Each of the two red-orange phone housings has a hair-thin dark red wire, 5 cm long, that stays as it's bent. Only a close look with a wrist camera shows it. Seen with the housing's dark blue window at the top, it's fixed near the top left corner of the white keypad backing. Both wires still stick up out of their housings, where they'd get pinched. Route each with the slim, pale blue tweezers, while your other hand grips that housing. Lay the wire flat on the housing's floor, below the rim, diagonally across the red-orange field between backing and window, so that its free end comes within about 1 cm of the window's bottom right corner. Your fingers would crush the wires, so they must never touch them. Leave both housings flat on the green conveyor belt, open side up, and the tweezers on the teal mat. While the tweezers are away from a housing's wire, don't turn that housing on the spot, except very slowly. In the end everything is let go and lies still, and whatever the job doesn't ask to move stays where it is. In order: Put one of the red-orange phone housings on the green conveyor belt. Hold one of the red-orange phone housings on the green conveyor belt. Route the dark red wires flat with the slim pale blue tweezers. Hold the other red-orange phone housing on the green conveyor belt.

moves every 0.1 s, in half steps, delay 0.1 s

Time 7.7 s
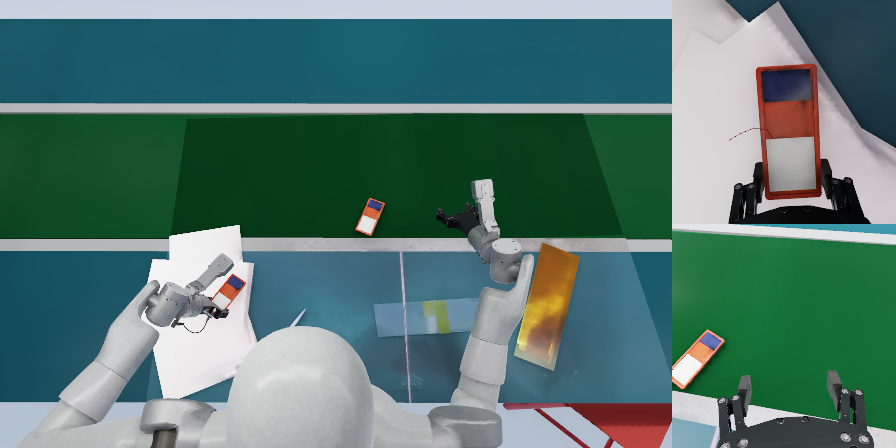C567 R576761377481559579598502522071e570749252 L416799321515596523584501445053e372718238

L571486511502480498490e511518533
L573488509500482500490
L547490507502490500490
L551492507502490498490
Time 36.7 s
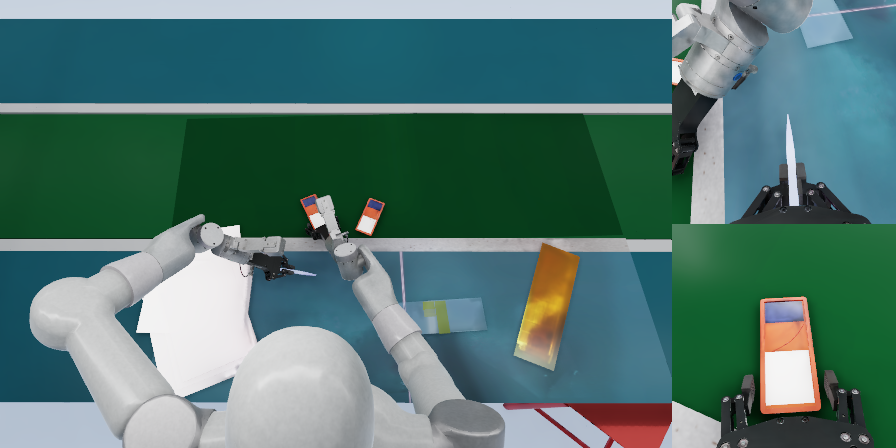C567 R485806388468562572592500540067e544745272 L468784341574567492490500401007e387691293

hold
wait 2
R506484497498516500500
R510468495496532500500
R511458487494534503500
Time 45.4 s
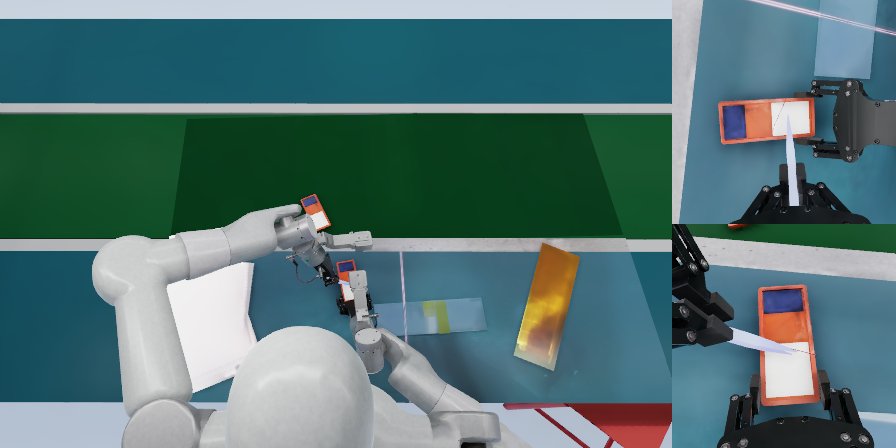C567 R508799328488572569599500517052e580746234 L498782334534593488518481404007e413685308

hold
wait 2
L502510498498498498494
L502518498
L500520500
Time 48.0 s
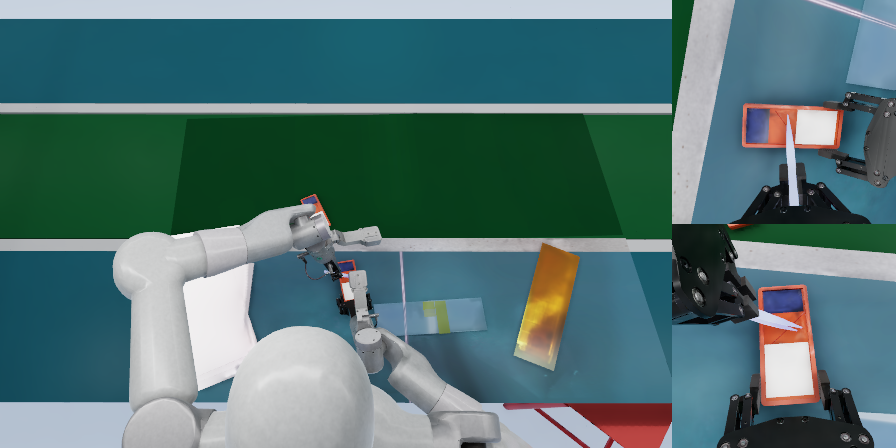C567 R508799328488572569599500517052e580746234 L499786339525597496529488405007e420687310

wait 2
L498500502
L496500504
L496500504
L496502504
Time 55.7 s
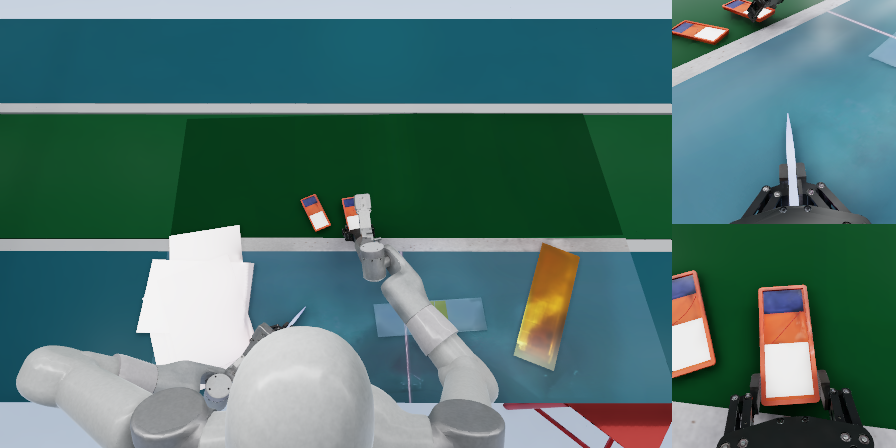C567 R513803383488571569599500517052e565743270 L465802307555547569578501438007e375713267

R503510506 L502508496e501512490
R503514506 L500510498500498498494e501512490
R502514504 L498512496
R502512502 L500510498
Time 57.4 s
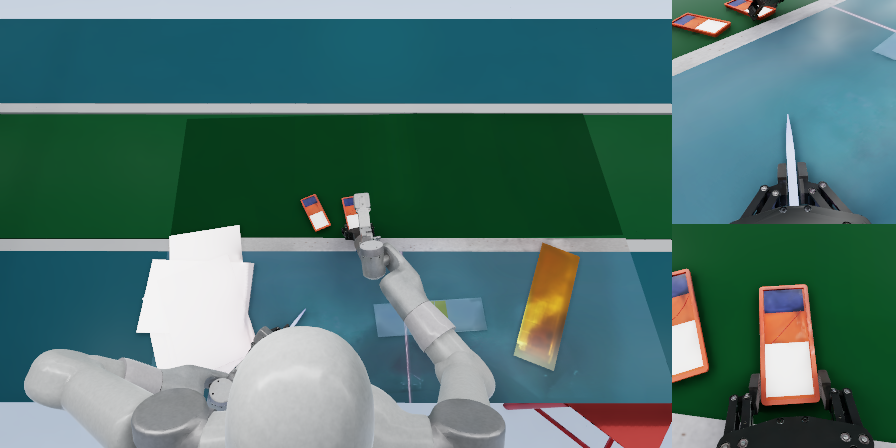C567 R513806384488572569599500517060e563743272 L466805306554547570579500439017e377716266

hold
hold
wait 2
R500484498 L498484498
R500466496 L498468498
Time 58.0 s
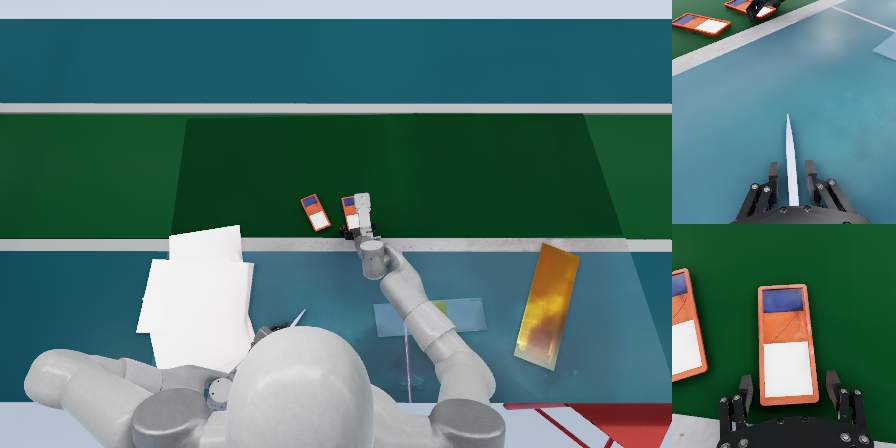C567 R513806384488572568599500517069e563743272 L466804306554547570579500439026e376716266

R501446492 L491448495
R504436483 L489438487
R504434480 L484434483
R504434480 L484434483
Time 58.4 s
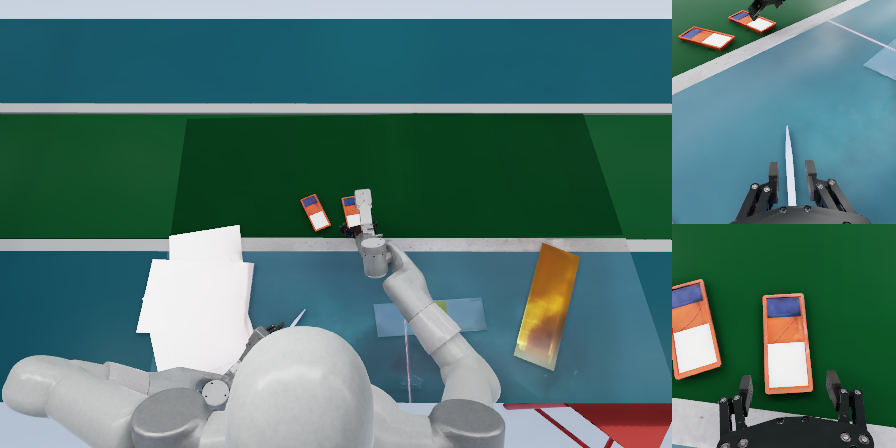C567 R514794381488572568599500517069e566743270 L464792303554547570579500439026e371709262

R503460488 L489462491
R502486498 L496488498
hold
hold
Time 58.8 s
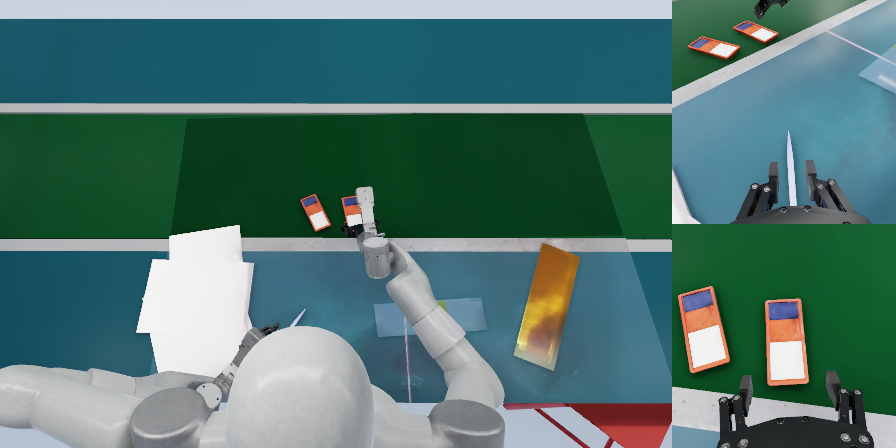C567 R514789380488572569598500517069e568743269 L462788302554547570580500440026e369704259

hold
hold
hold
hold
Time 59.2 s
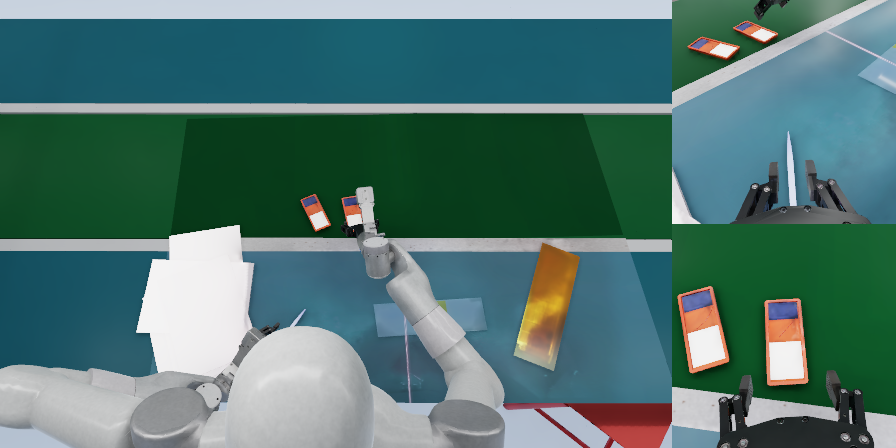C567 R514789380488572569599500517069e568743269 L462787302554547570580500439026e369704259

hold
hold
hold
hold
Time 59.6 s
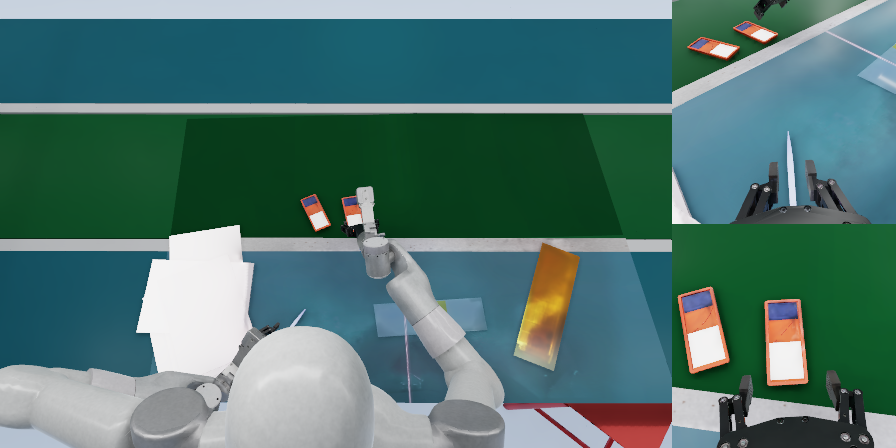C567 R514789380488572569599500517069e568743269 L462787302554547570580500439026e369704259

hold
hold
hold
hold
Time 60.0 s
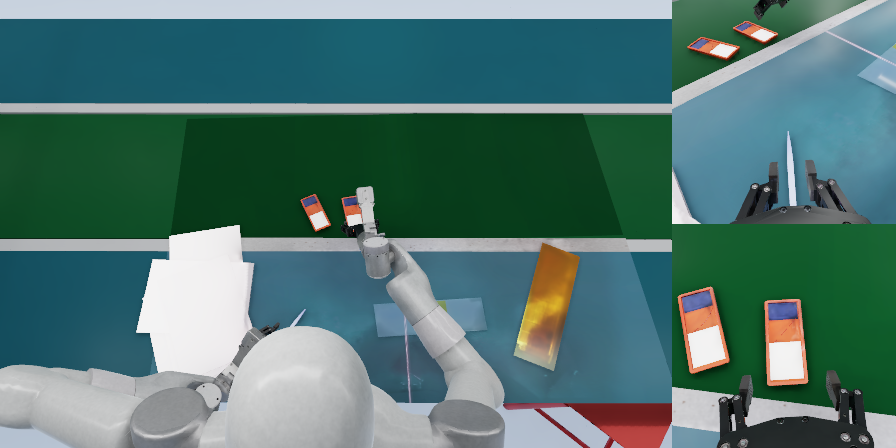C567 R514789380488572569599500517069e568743269 L462787302554547570580500439026e369704259

done
